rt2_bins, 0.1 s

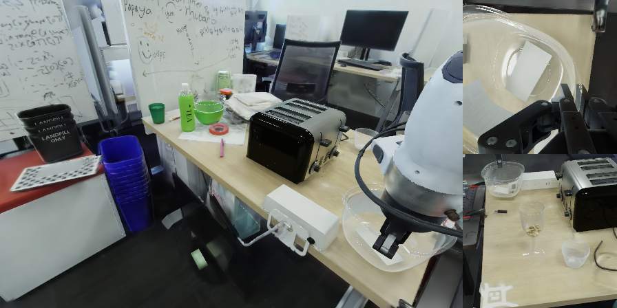R 277 121 115, 2 -28 -96, -5 96 -28, 11. Camera 263 514 468, 65 -54 -54, -63 -78 3

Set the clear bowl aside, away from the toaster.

0 127 131 123 128 128 128 254
